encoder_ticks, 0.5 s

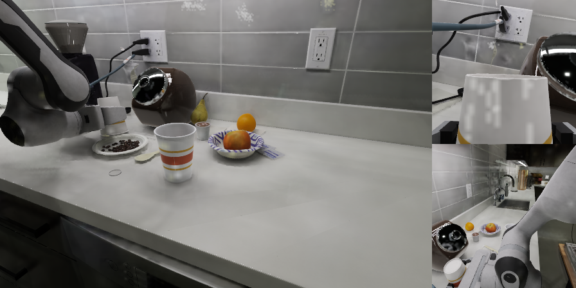R joints 62 41 -30 -122 -143 125 -141, 590 267 74, 99 6 -13, 8 -98 17, 77. Camera 52 -349 296, 83 38 -41, 42 -91 0
2748,2518,1712,664,424,3474,440,77

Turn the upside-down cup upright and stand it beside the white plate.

2750,2510,1712,658,423,3473,443,78
